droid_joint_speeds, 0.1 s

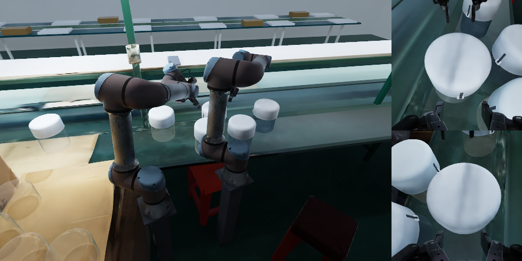R joints 44 -83 93 -78 -80 48, 430 -418 239, -13 38 -91, 98 -5 -17, 60. L joints 44 -81 103 -132 -116 -141, 433 -192 242, -10 -51 -86, -99 2 10, 60. Camera -662 319 969, 72 -33 -61, -41 -91 0

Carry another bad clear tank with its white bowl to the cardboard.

[-0.01, 0.01, 0.02, -0.02, -0.01, -0.01, 0.32, -0.02, 0.02, -0.02, 0.00, 0.01, 0.00, 0.31]
